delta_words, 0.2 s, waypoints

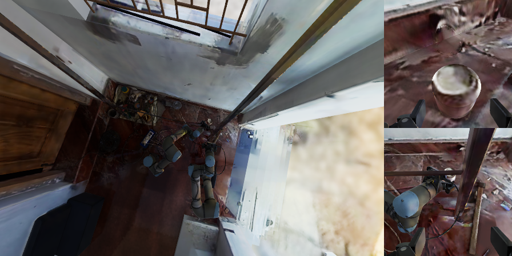R 176 1250 -20, 12 88 46, 97 -1 -24, 88. L 218 1618 249, 57 63 52, 67 0 -74, 88. Camera 1670, 0 99 11, 100 0 0

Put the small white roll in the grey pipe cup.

L right 21 down 6 away 20 tipaway 0
